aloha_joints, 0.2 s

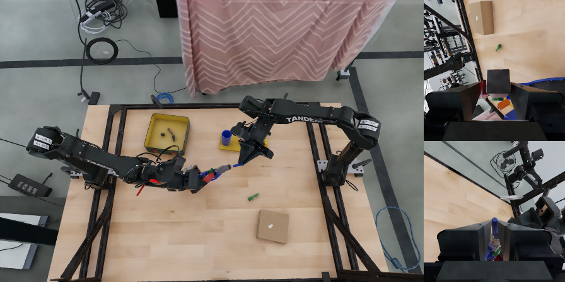R joints -25 96 71 -42 -70 63, 2 -79 225, -79 53 -32, 15 66 74, 7. L joints -12 79 40 6 -12 -87, -52 64 157, 3 -85 -53, 18 52 -83, 40. Camera -299 27 1019, 43 -1 -90, -2 -100 0
[-0.213, 1.370, 0.701, 0.106, -0.218, -1.510, 0.51, -0.435, 1.677, 1.234, -0.725, -1.219, 1.106, 0.09]

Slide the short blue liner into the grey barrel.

[-0.213, 1.370, 0.701, 0.106, -0.218, -1.510, 0.00, -0.436, 1.654, 1.143, -0.493, -1.267, 1.379, 0.00]
